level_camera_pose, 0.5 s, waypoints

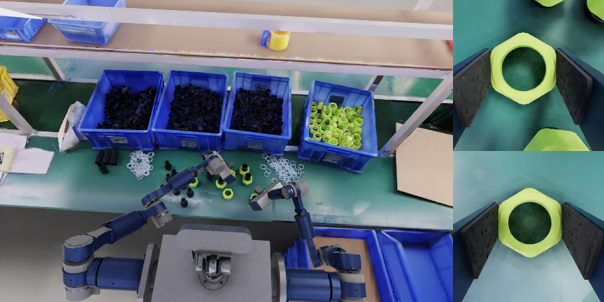R 173 1222 530, -27 91 31, 76 0 66, 48. L 52 1224 661, 35 91 21, 51 0 -86, 48. Camera 1246, 2 84 55, 100 -3 0
R543805382473591531576500566048 L513806415535591521551500414048

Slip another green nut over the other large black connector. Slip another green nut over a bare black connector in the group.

R544802382473591531575500566042 L513803415535591521551500414042
